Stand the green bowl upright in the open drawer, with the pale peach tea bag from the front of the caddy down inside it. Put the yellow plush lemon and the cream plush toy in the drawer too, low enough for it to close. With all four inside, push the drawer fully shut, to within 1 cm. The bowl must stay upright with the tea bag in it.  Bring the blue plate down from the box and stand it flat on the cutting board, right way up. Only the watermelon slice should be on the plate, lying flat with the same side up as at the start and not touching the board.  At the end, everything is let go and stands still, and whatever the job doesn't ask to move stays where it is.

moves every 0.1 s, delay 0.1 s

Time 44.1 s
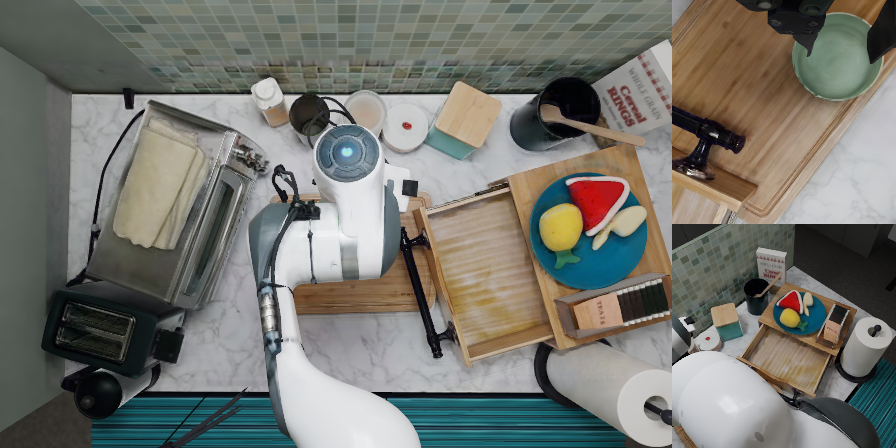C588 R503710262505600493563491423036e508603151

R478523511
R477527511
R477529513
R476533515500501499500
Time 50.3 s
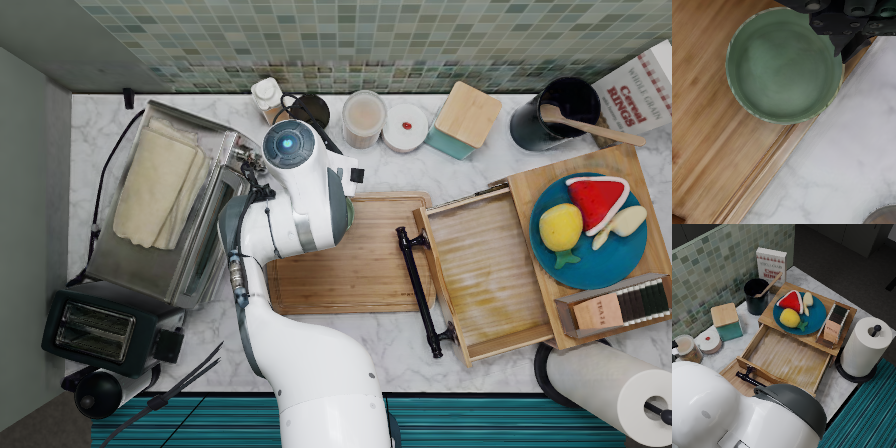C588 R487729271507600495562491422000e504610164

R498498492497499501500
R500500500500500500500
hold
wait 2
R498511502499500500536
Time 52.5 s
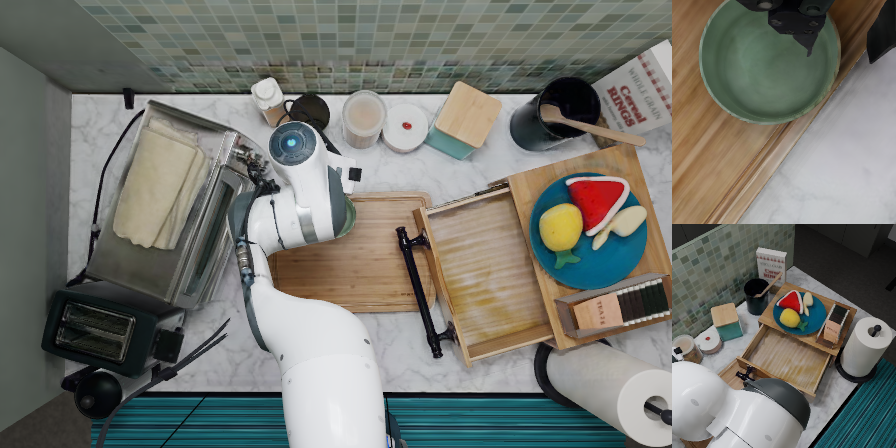C588 R487742272507599493562490422036e503615171

R496500501
R497500501
R497500501
R497500501
R497500501
R497500501
R497500501
R497500501
R497500501
R498501501
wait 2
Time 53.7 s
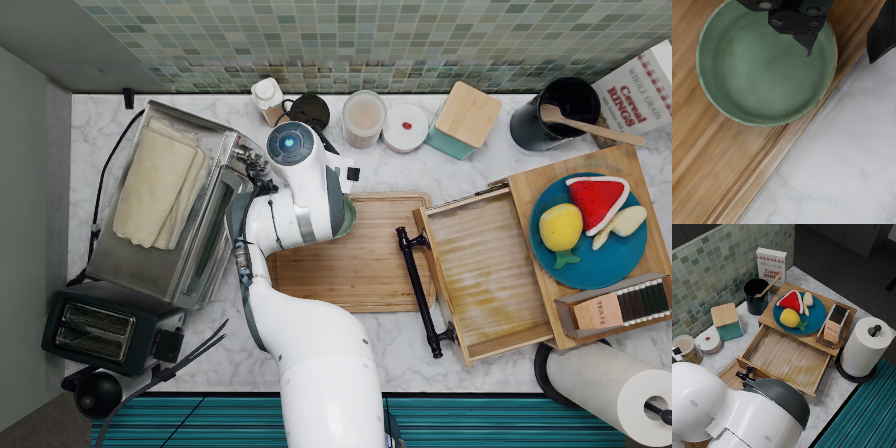C588 R486742272507599493562490422036e503615171

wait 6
R500510499
R501522498
R502532498
R503539496
R504537495
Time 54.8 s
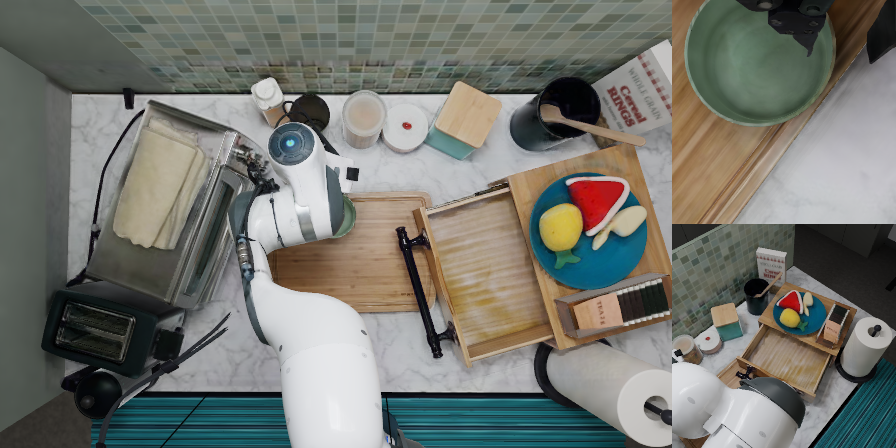C588 R485748272507599493562490422036e503617173

R505531494
R505518495
R505507496
R504500496500499500464
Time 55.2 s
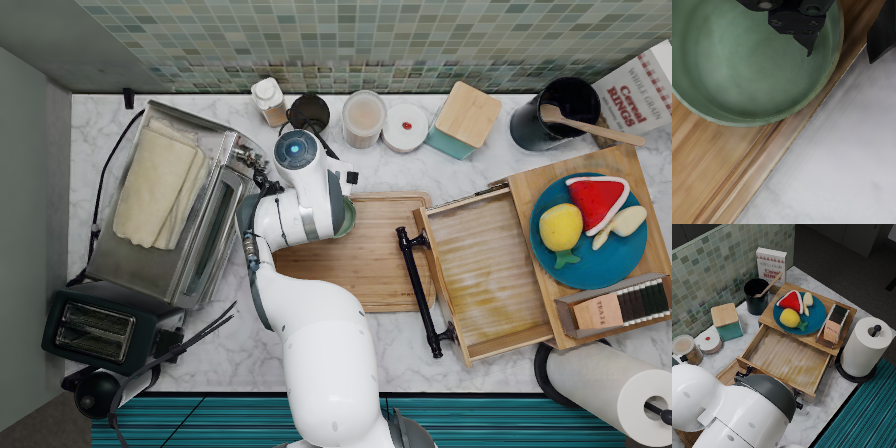C588 R486757272506599492562490422036e502620177

R504497496501499500464
R504497496501499500465
R504497496501499500481
R504498496
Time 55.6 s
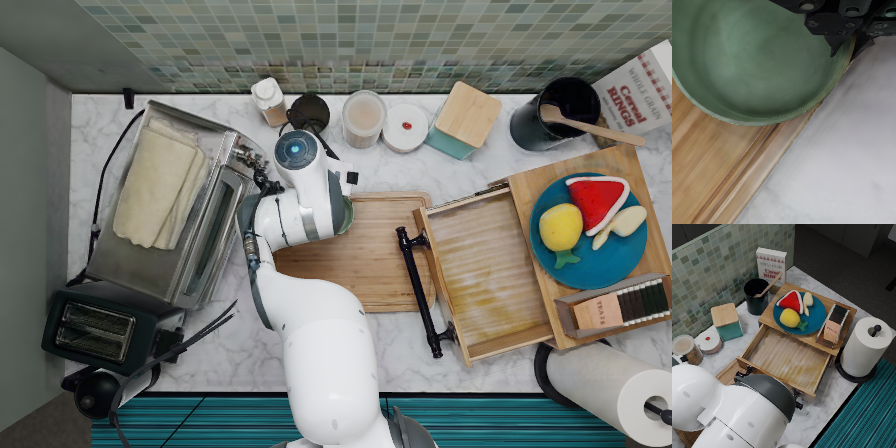C588 R486757272506599492562490422004e502620177

R504500495
R504500495
R504500495
R504500495
R504500495
R504500495
R504491495
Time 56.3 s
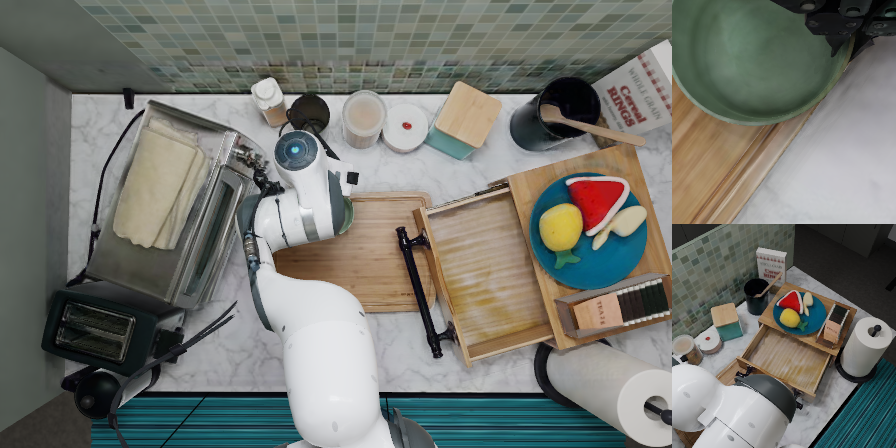C588 R486757272506600493562490422004e502620177

R504483495
R504467495
R503451496
R502434494
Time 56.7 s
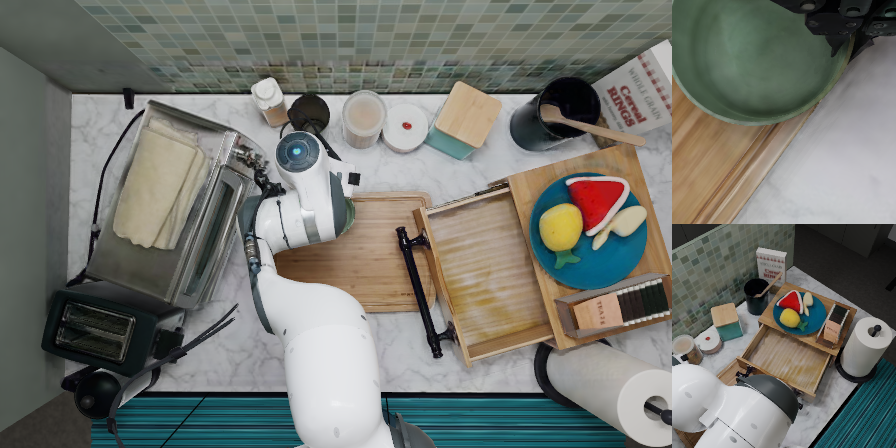C588 R486754273506600494561491422004e503618175

R501423493
R500427493
R499435495
R497457495497499501496
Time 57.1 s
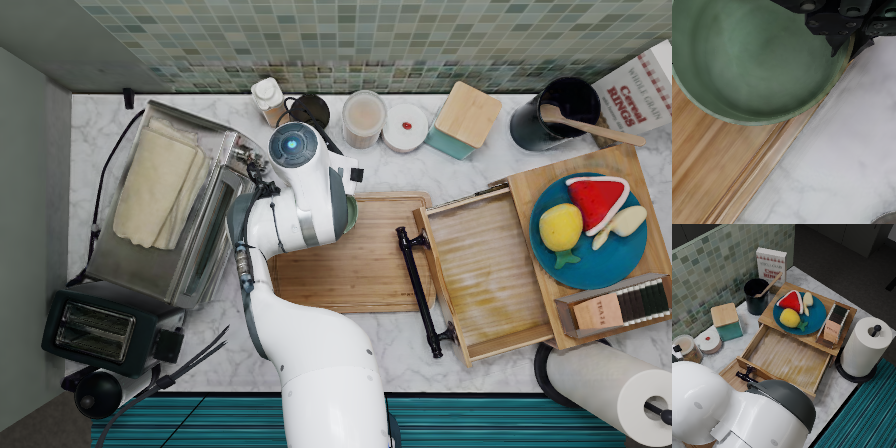C588 R487736272507600495561492421004e503613168

R496476496497499501496
R496489497497499501496
R495495497497499502496
R495495497497499502496
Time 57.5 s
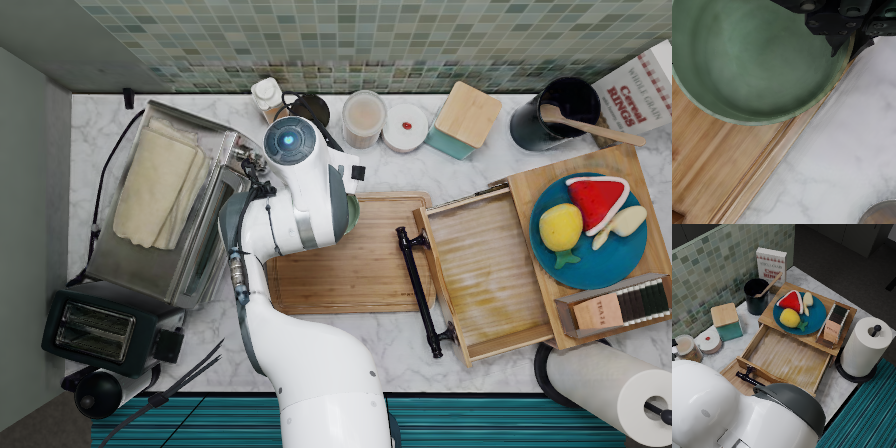C588 R488729272507600495561492421004e504610165

R495495497497499502496
R495495497497499502496
R495495497497499502496
R495494498497499502496
R496495501
R497496502
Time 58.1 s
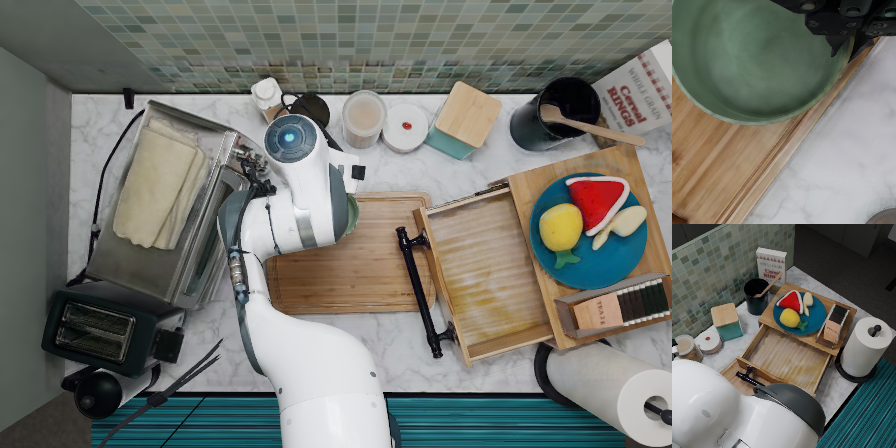C588 R487728271507600493562490422004e504610165

R498499502
R498500502
R498501502
R498501502
R498501502
R498501502
R498501502
R498501502
R498501502
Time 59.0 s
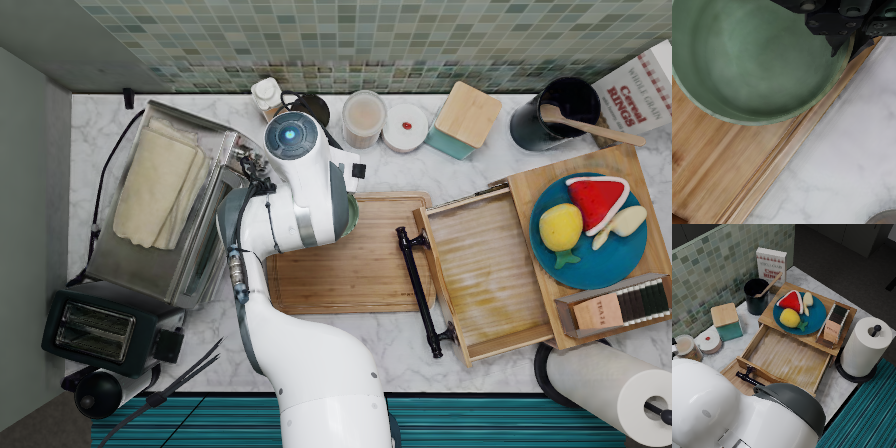C588 R487727271506600492562490422004e504611165

R499501502
hold
hold
hold
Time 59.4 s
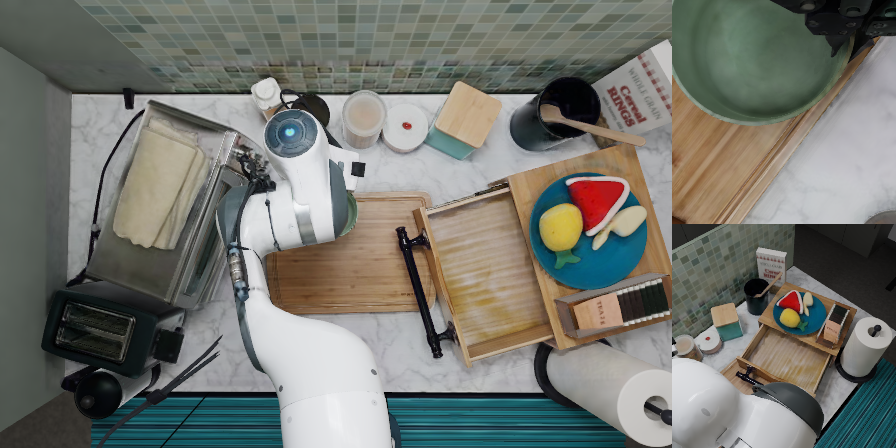C588 R487728271506600492562490422004e504611166

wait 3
R511496492
R523493484
R535491477
R542489469
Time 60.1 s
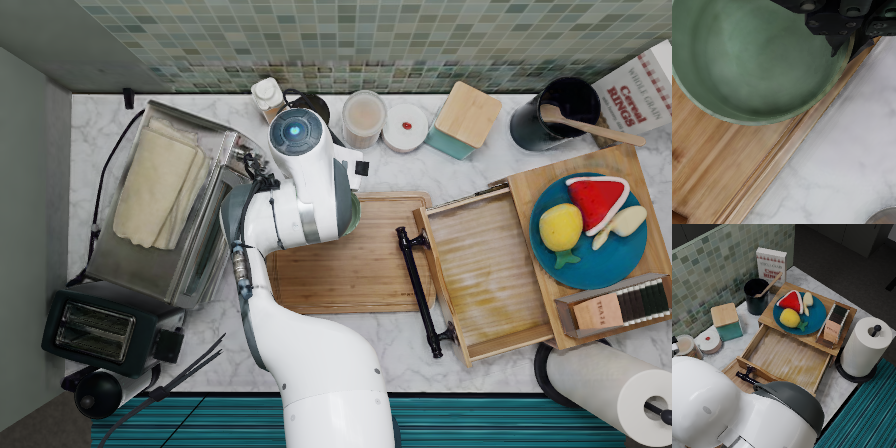C588 R489728271506599492562490423004e505611165

R545487463
R533488466
R532490466
R532493466
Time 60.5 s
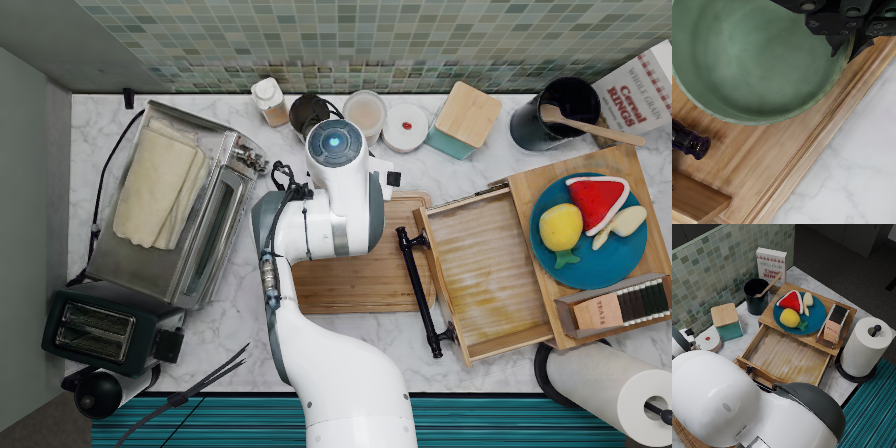C588 R501726265506599490562489423004e508608160

R537496464
R531498471503500499496
R533498471504500499496
R534498471504500499496
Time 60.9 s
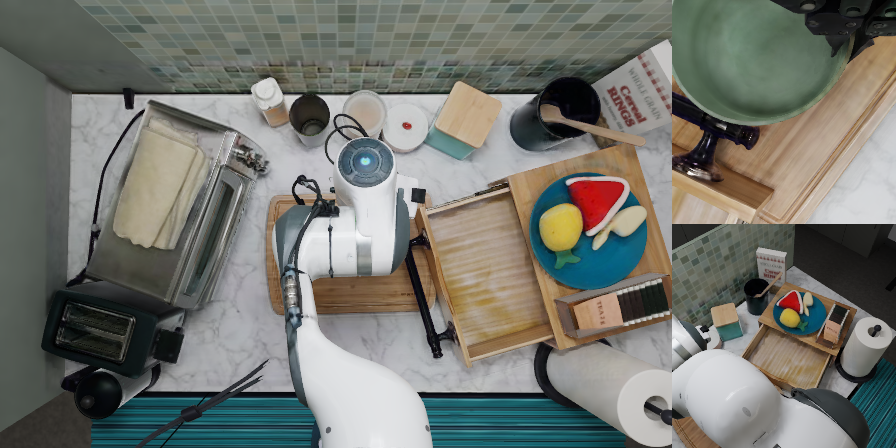C588 R511725258506599489562488423004e510605154

R539498468504500499496
R532498473504500499496
R534498472504500499496
R535498471504500499496
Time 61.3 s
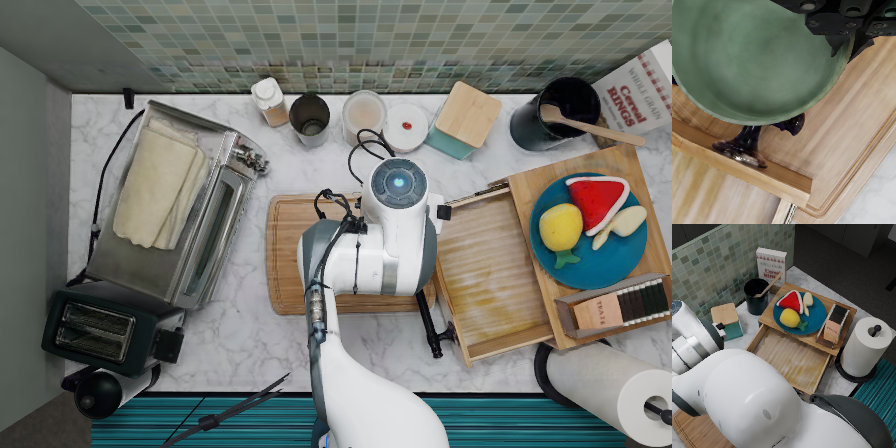C588 R521725251505599489562488422004e512603149

R539498469504499499496
R532498474504499498496
R534498472504499498496
R535498471504499498496
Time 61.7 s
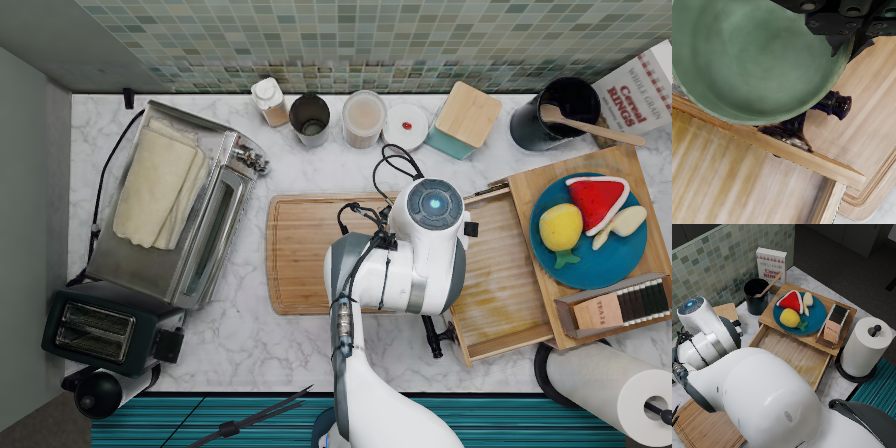C588 R530725245504599489562489422004e513601145

R540498468503499497496
R534498473503499497496
R536498472503499496496
R538498472504498496496
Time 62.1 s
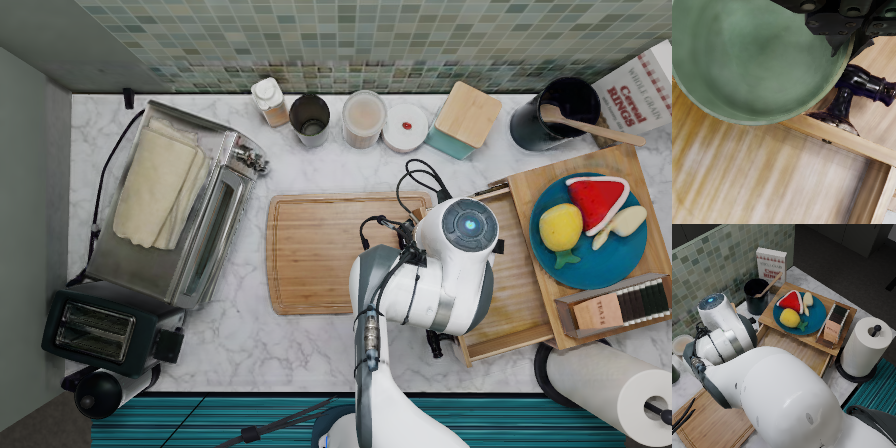C588 R540725239503599489561490422004e514600140

R542499469504498496496
R535498473503498496496
R536498471503498496496
R536498471503498496496
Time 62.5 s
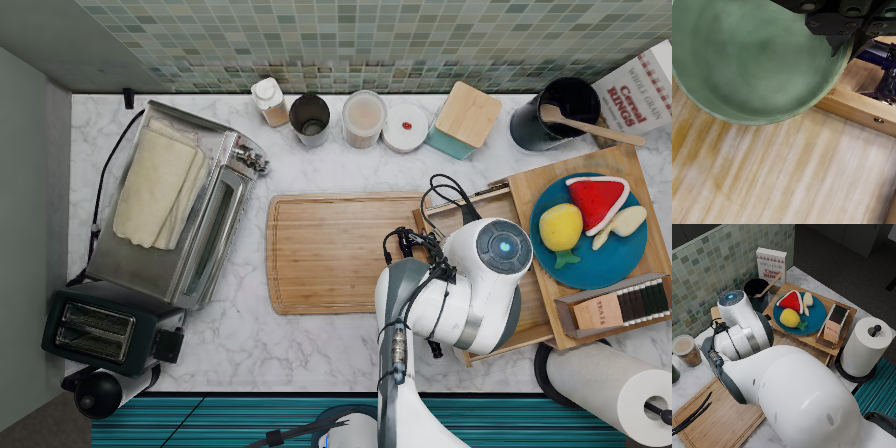C588 R550725233502599490561490422004e516600137

R541499468503498496496
R533499473503498496496
R534499472503498496496
R535499471503498496496
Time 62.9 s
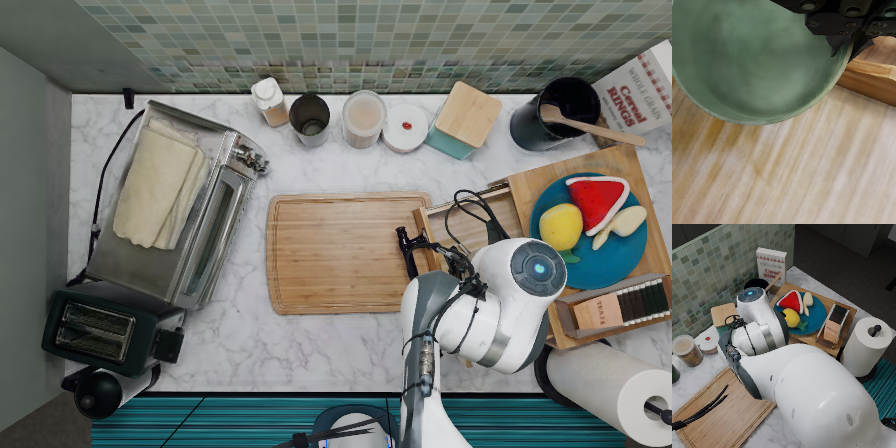C588 R560725226502599490561491422004e517599134

R539499469503498496496
R532499473503498496496
R530509475503498496496
R528519476502498496496
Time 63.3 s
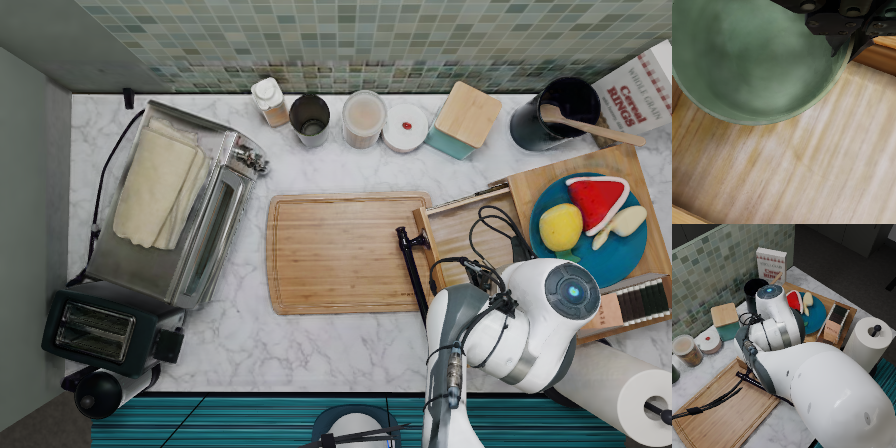C588 R570725220502600490561491421004e518599132

R528526475502498496496
R522537480501498496496
R516544486501498496496
R510547492500498496496
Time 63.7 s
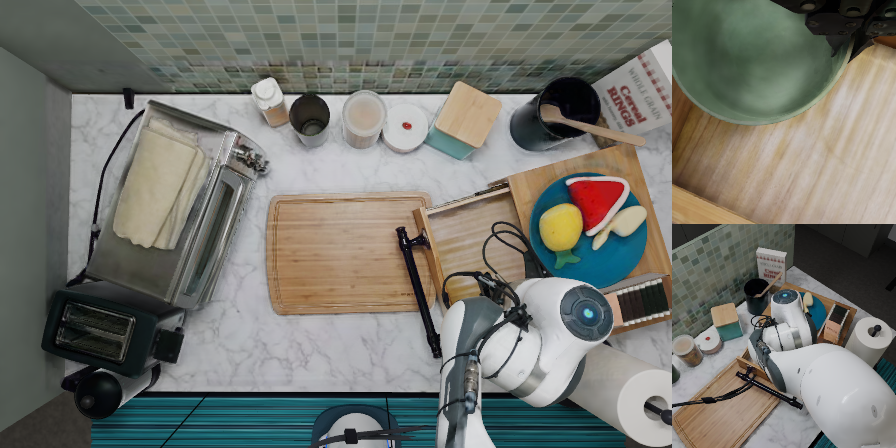C588 R577731215503600492561492421004e519599133

R506543495500498496496
R505537497500498497496
R505529497501498497496
R504523498501498497496
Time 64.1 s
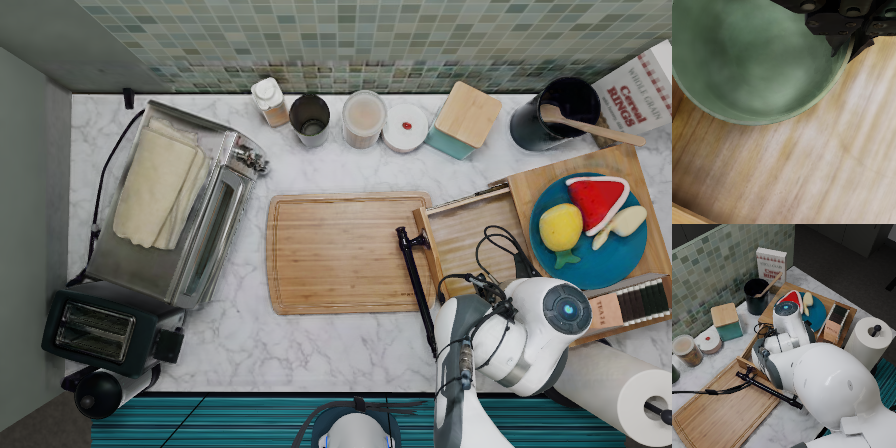C588 R578743214504600491561490422004e522601139

R502518498502499498496
R501515498
R501513498
R500513498
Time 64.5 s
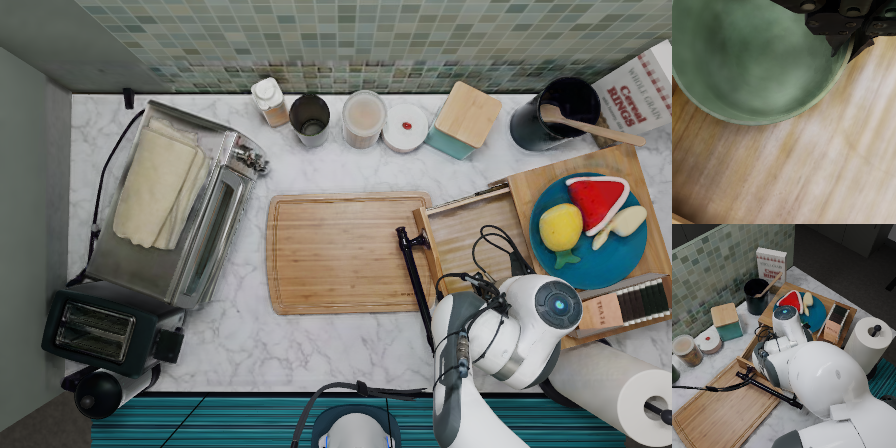C588 R579748214505599491562490422004e523602143

R500514498
R500514498
R499511498
R499509498
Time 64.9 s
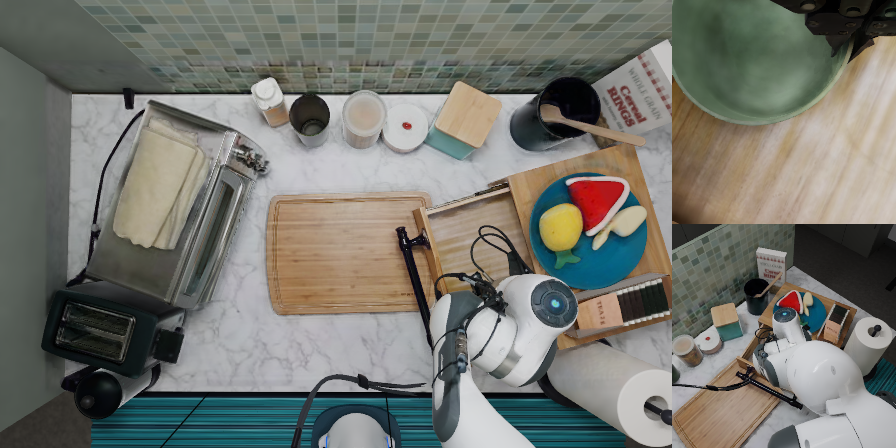C588 R579750214505599490562489422004e523602145

R499506498
R499504498
R499504498502499499528
R499504499502499499528
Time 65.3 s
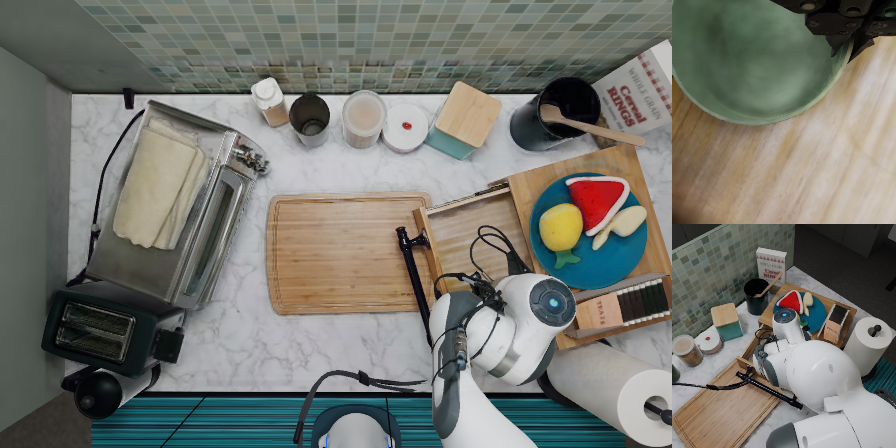C588 R579751213505599490562489422004e524603145

R499504499502499499528
R499504499502499499516
R499504499
R499504499
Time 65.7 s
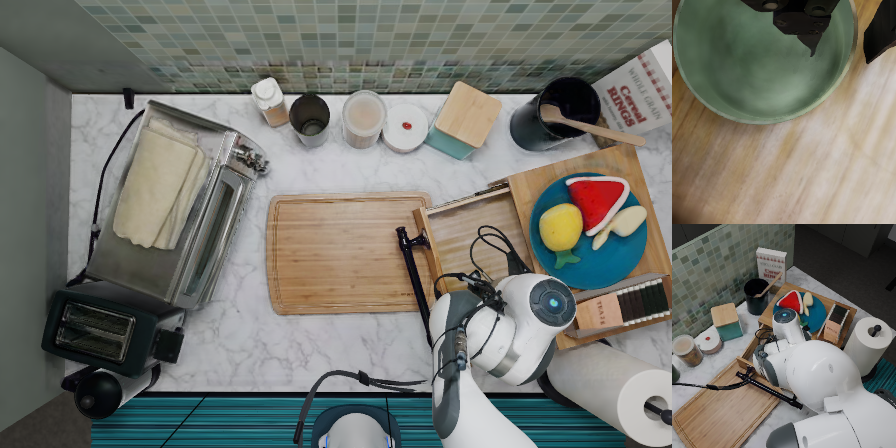C588 R579751214505599490562489422031e524603145

R498504498
R498503497
R498501498
hold
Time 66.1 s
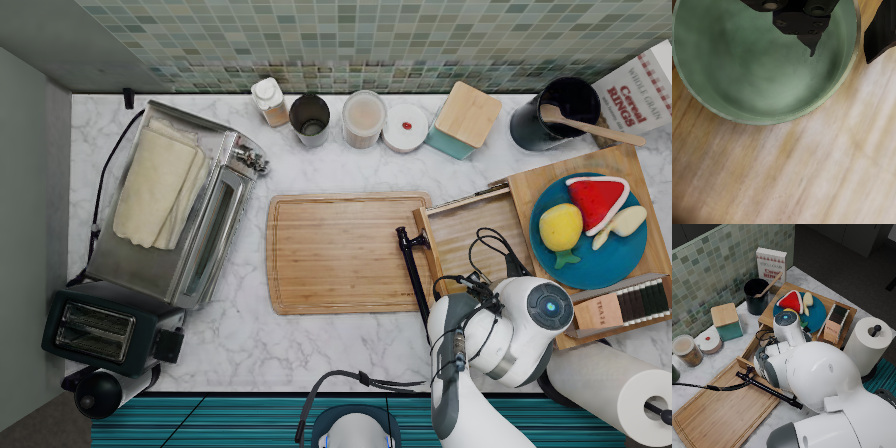C588 R579752213506599492562490422032e524603145

R499498500
R499498500
R499498500
R498498500
R498499500
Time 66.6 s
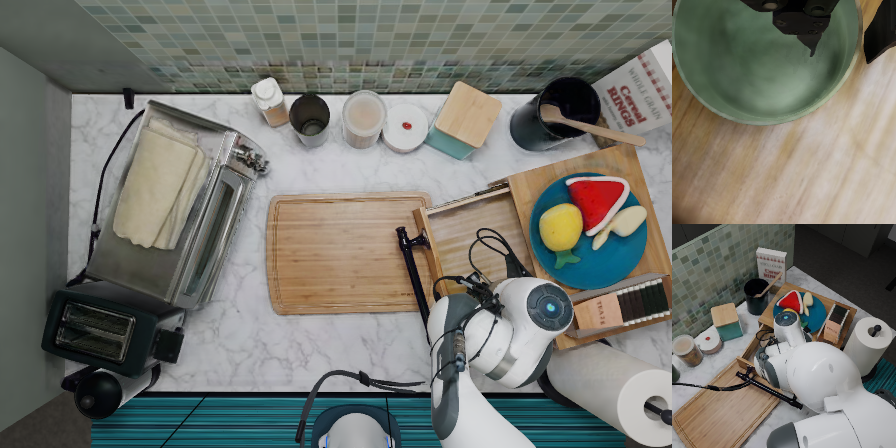C588 R579752213506599492562490422032e524603145

R498499500
R499499499
R499498499
R499498499
R499498499
R499498499
R499498499
R499498499
R499498499
R499498500
R499498500
R499498500
R499498499
R499498499
R500498499
R500498499
R500498500
R500498500
R499498500
R499498500
R499498500
R500498499
R499484500
R498471501
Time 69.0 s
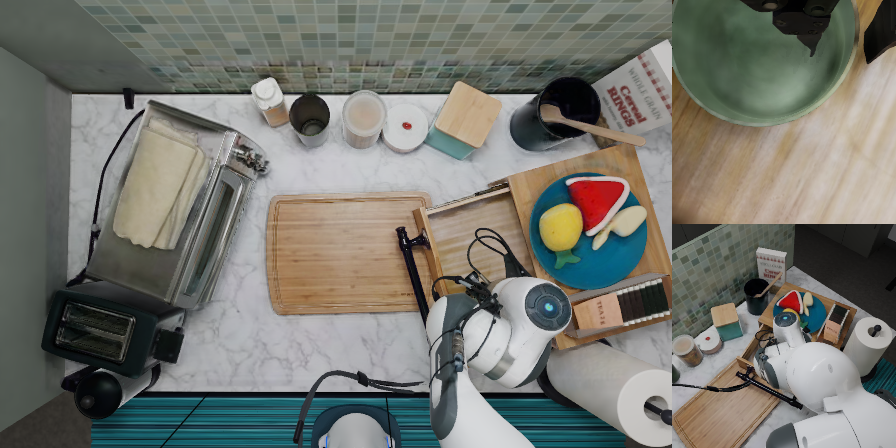C588 R579752213506599492562490422032e523602145

R497453501
R497439499
R500425498
R503418498
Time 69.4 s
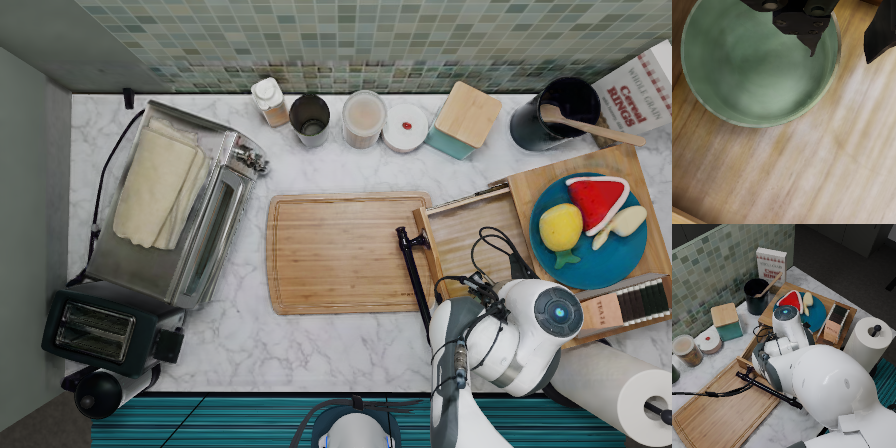C588 R578742215505600494563492423032e521600138

R517422504500501498500
R531428511501501497500
R542451516501501496522
R549472518500500496522
